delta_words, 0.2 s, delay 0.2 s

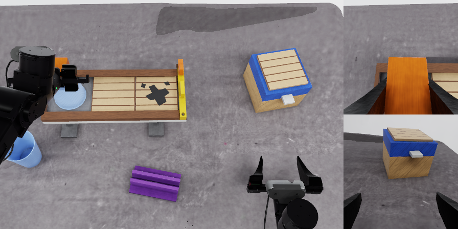R 303 816 268, 7 21 98, 99 -10 -5, 88. L -245 701 447, -3 66 75, 100 1 3, 42. Camera 928, 3 90 43, 100 -4 0

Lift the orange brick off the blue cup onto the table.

L right 11 up 3 near 85 cw 11 close 13
